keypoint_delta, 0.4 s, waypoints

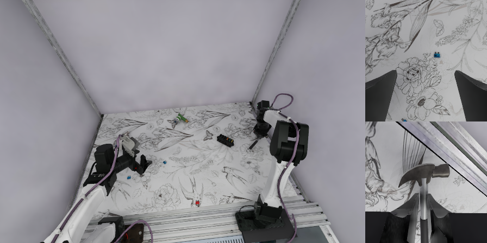R 456 781 553, 42 88 21, 67 -15 -72, 12. L -210 666 365, 59 39 71, 77 -2 -63, 87. Camera 824, -2 75 66, 100 3 0

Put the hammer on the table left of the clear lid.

R446418419438470578431485608
